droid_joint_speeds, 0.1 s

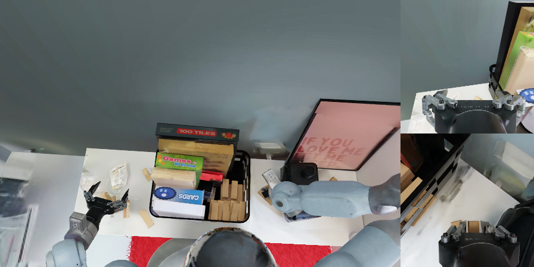R joints 23 36 -104 116 99 -21 46, 352 -236 20, 32 -2 -95, 51 -84 19, 32. L joints 107 -79 -73 -135 -17 33 41, 305 339 221, 80 -21 -56, -24 -97 1, 104. Camera 73 39 1284, 37 1 -93, 1 -100 0

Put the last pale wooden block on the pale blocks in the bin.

[-0.01, 0.00, 0.00, 0.00, -0.01, 0.01, 0.00, 0.88, 0.00, 0.00, 0.00, 0.00, 0.00, 0.00, 0.00, 0.00]
